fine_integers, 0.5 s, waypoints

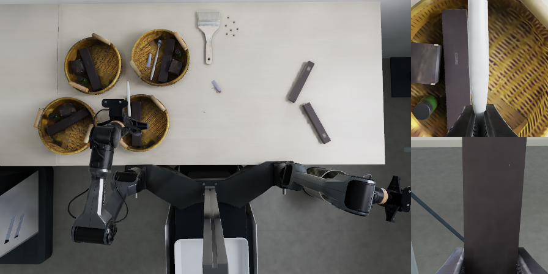R -109 -724 149, -24 -93 -29, -97 24 4, 27. L 212 276 207, 29 -3 -96, -4 -100 2, 5. Camera 110 2 1146, 4 1 -100, -3 -100 -1
-10931,-72436,14867,12285,-15295,8688,2719,21249,27649,20732,30832,-535,4596,508

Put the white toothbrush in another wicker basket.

-12745,-72309,15533,10884,-14785,9296,2388,21247,27637,20732,30832,-537,4596,0
